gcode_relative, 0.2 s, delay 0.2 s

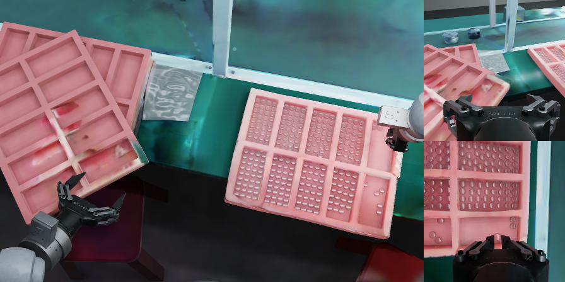R 579 -294 63, 17 0 -98, 98 -1 17, 13. L 300 341 176, 78 -21 -59, -26 -96 -1, 102. Camera 102 57 1249, 30 6 -95, 21 -98 0

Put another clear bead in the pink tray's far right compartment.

T1 G91 G1 X1.5 Y-0.4 Z-1.4 A0.1 B0.1 C-0.2 S7.8
